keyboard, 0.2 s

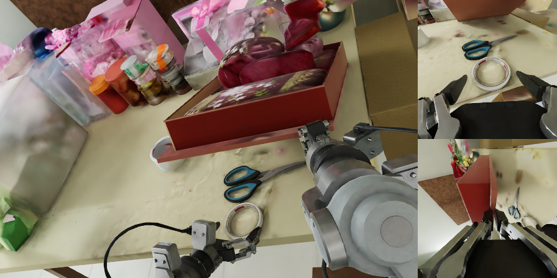R -100 488 460, -29 41 86, -13 88 -46, 9. L -316 691 453, 31 58 75, 92 0 -38, 100. Camera 705, -36 63 69, 87 50 0

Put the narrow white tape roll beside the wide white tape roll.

R> x9 L> d4 f3 w11
